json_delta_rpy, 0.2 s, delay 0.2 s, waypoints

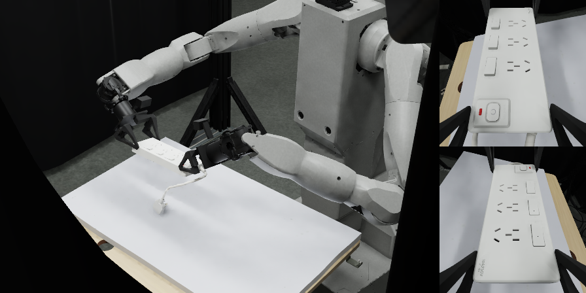R 617 -234 183, -5 87 -50, 96 17 21, 89. L 582 -53 191, 28 -73 -62, -96 -17 -23, 89. Base. Camera 1567 1267 1343, -53 -64 -55, -77 64 0

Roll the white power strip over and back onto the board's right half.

{"right": {"position": {"x": 15.4, "y": -12.7, "z": -50.0}, "rotation": {"roll": -1.4, "pitch": 8.1, "yaw": 0.7}, "grip": 0.55}, "left": {"position": {"x": 15.4, "y": -12.7, "z": -50.0}, "rotation": {"roll": -1.4, "pitch": 8.1, "yaw": 0.7}, "grip": 0.56}, "base": {"forward": -0.7, "left": -0.2, "turn_left": 0.1}}
